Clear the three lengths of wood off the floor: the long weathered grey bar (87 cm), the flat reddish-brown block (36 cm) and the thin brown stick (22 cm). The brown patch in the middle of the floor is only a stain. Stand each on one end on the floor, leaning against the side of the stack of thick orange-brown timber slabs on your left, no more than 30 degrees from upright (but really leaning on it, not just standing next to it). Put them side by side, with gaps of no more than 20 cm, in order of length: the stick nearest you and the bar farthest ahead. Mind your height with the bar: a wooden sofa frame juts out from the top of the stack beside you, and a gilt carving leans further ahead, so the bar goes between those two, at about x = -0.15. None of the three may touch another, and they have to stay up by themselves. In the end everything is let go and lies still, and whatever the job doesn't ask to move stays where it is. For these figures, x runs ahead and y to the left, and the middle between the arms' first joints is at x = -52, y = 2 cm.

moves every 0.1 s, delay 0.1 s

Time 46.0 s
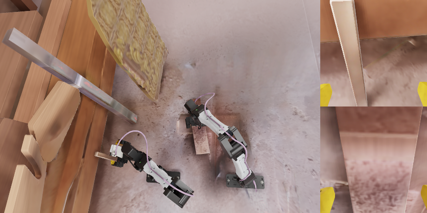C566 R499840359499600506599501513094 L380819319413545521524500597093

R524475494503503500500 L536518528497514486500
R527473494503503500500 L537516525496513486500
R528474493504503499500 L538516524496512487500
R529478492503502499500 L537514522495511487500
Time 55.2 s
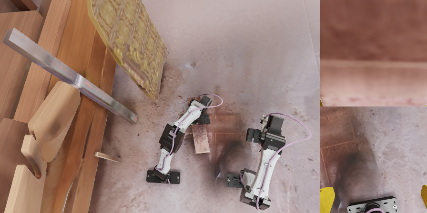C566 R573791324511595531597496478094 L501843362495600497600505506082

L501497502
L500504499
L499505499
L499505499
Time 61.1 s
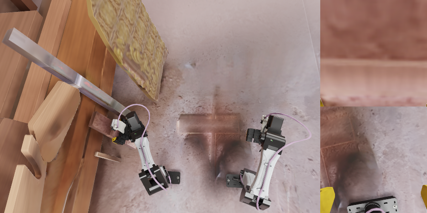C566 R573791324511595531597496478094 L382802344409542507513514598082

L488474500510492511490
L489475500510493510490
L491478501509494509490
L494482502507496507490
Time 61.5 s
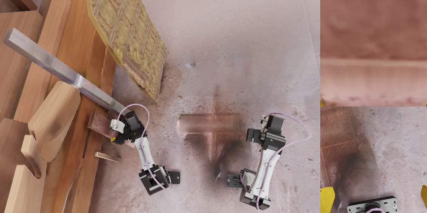C566 R573791324511595531597496478094 L380798343407536504508510599082

L496487503506498505490
L498491504504499503490
L499495503
L500498503
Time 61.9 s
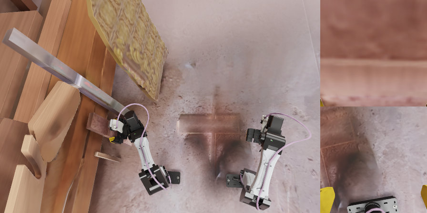C566 R573791324511595531597496478094 L379795343405532502505507600082

L501499502
L501500502
L501500502
L501500502
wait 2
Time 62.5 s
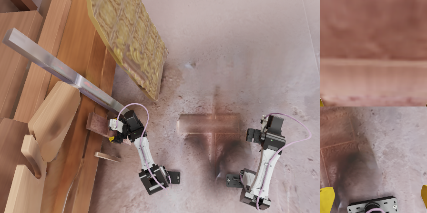C566 R573791324511595531597496478094 L379794343405531503504505600082

L501502500
L501502500
L501502500
L501502500
L494511501
L488520502501500500490
L484528503
L484532502
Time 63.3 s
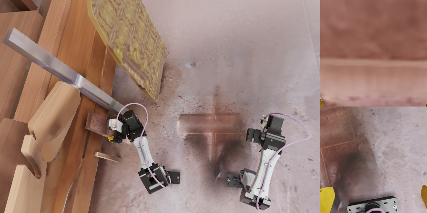C566 R573791324511595531597496478094 L376797344405531501503505600082

L488526503501502500490
L492519505503503501490
L495515505504503502490
L496515504504502502490
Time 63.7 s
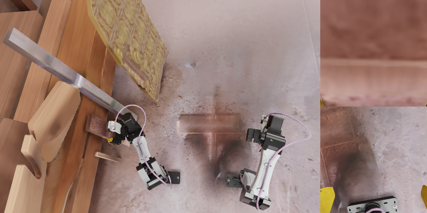C566 R573791324511595531597496478094 L373804344405531501503506600082

L496516502503502501490
L497513501
L498512501
L499512501
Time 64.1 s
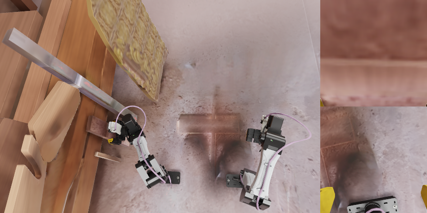C566 R573791324511595531597496478094 L372807344405531502503505600082

L500515501
L500515500
L500512500
L500509500
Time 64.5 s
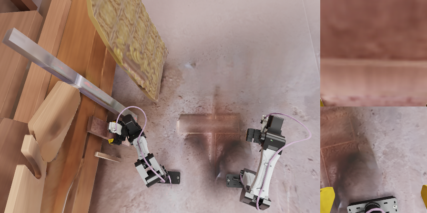C566 R573791324511595531597496478094 L372809345405530502503504600082

L500507499
L501507499
L501508499
L501508499
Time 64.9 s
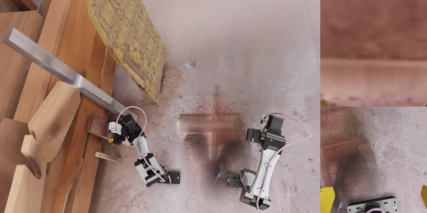C566 R573791324511595531597496478094 L372810345405530502504503600082

L501506499
L500503500
hold
hold
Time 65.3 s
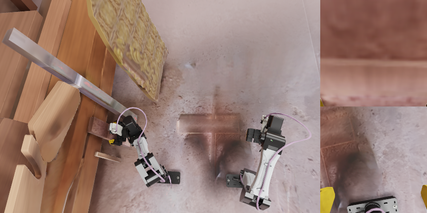C566 R573791324511595531597496478094 L372811344405531503505504600082

hold
hold
hold
L500500499499500500514
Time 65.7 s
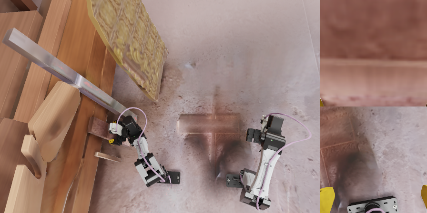C566 R573791324511595531597496478094 L372811345405530504505503600082

L500500499499500500513
L500500499499500500512
L502507498496500498500
L503512497494501496500
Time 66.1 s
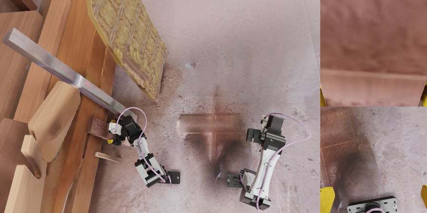C566 R573791324511595531597496478094 L371808345404527505504498600094

L503513498493501496500
L503513498494501496500
L502511498494501496500
L502509499496501497500
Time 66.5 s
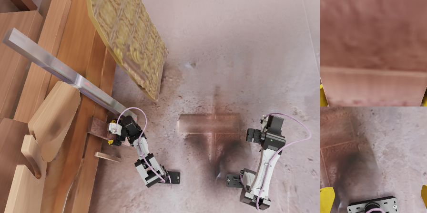C566 R573791324511595531597496478094 L371809345404528504504501600094

L501507500497501498500
L501504501
L500503502
L500502502
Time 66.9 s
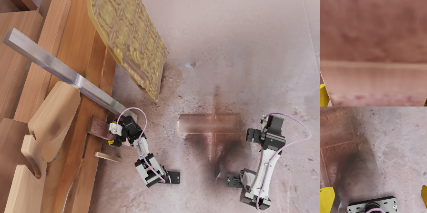C566 R573791324511595531597496478094 L372810344405530503504503600094

L500502502
hold
hold
hold
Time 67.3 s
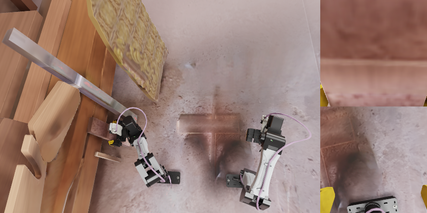C566 R573791324511595531597496478094 L372811344405530503505504600094

hold
L509496500502502501500
L518494500504505502500
L528490498506508502500
L533488497508510503500
L530489497508509503500
L525494497506508502500
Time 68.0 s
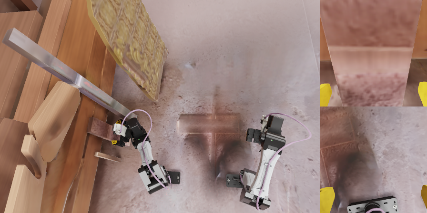C566 R573791324511595531597496478094 L381807344405527515515497599094

L520497497505507501500
L517497497505506501500
L515497498504505501500
L513499499503504501500
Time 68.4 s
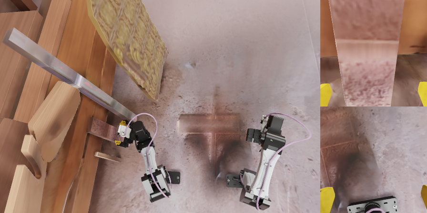C566 R573791324511595531597496478094 L386805344406524523521493597094

L512500499503504500500
L511500497503503500500
L510499496503503501500
L509500497502503500500
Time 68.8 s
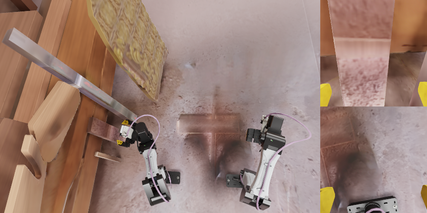C566 R573791324511595531597496478094 L389804344406523527526490596094

L506502497
L504502498
L503503498
L503503498
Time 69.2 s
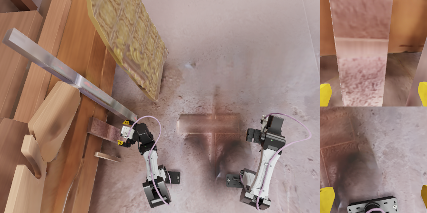C566 R573791324511595531597496478094 L390804344407522528527490596094

L503503498
L503503498
L502503498
L502503499
L501502500
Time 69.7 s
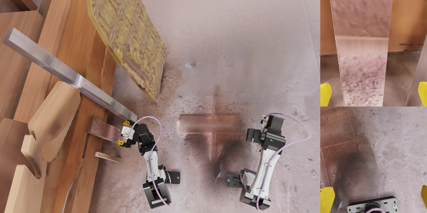C566 R573791324511595531597496478094 L391804344407522529527490596094

hold
hold
hold
hold
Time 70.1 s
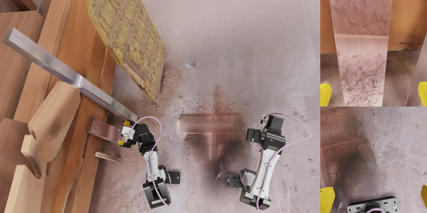C566 R573791324511595531597496478094 L391804344407523529527490596094

hold
hold
hold
hold
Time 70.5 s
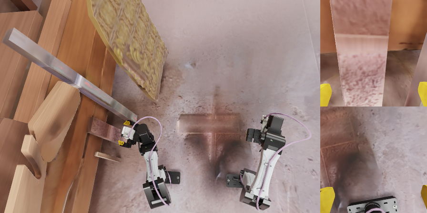C566 R573791324511595531597496478094 L391804344407523529527490596094

hold
hold
hold
hold
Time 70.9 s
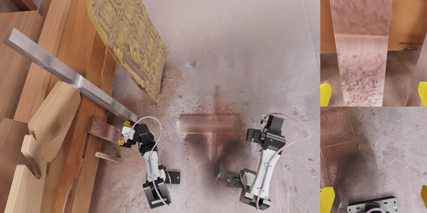C566 R573791324511595531597496478094 L391804344407523529527490596094

hold
hold
hold
hold
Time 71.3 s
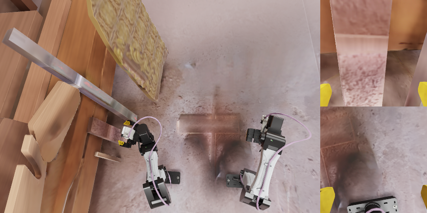C566 R573791324511595531597496478094 L391804344407523529527490596094

done
